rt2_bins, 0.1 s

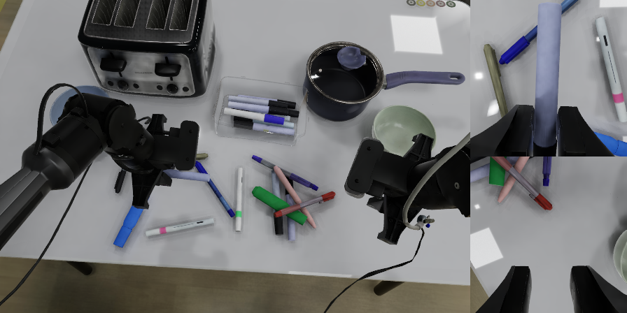R 293 -237 183, 24 5 -97, 90 -38 20, 26. L 344 117 112, 8 -19 -98, -99 11 -11, 14. Camera 111 -14 692, 42 1 -91, 3 -100 0

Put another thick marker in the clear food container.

0 128 128 128 128 128 128 177 128 128 128 128 128 128 255
